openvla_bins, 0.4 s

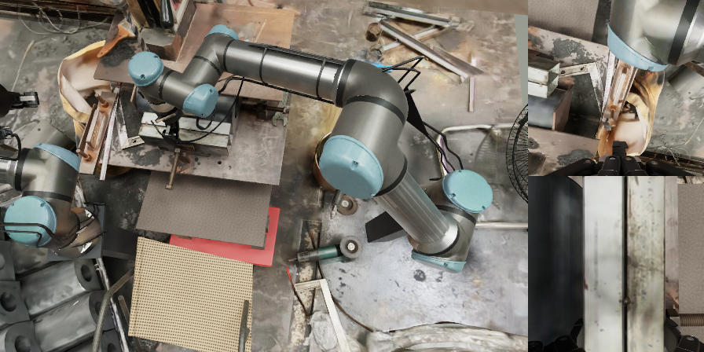R -253 -142 1017, 1 31 95, -15 94 -30, 78. L -544 -172 777, -3 -18 98, -100 10 -2, 0. Camera 1035, -1 -31 -95

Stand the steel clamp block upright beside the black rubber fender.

128 127 127 129 128 129 255 128 128 128 128 128 128 0
